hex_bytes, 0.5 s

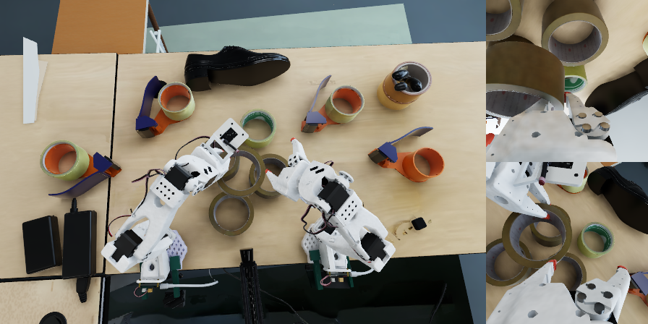R 69 520 137, -45 78 45, 55 -16 82, 68. L -37 557 172, 37 80 46, -70 -9 71, 9. Camera 696, 2 96 26, 100 -2 0

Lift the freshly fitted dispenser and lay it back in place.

6DAA9F8985B66EBB8A6888038E777376780A6BDFFF
